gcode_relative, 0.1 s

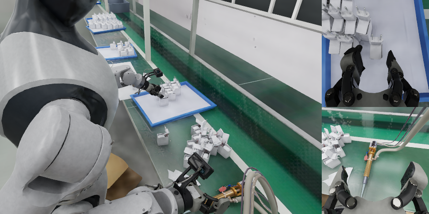R 350 -244 191, 94 14 -29, 16 -99 2, 121. L 460 479 95, 77 -1 -64, -1 -100 0, 49. Camera 52 -552 768, 30 76 -57, 93 -37 0

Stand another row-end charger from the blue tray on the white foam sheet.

T2 G91 G1 X3.9 Y0.1 Z-9.5 A0.0 B0.0 C0.0 S49.6
